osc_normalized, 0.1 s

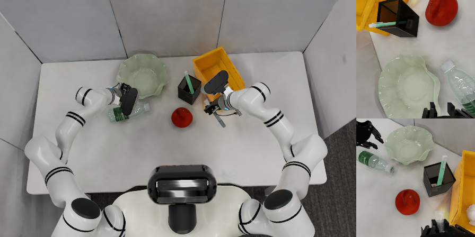R 420 -123 158, 29 30 -91, 66 -75 -4, 14. L 507 198 104, 42 -21 -88, -79 39 -47, 27. Camera -37 1 1313, 34 0 -94, -4 -100 -1

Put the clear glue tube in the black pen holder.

[0.093, 0.073, 0.119, 0.093, -0.105, 0.023, 0.64, 0.000, 0.000, 0.000, 0.000, 0.000, 0.000, 0.11]
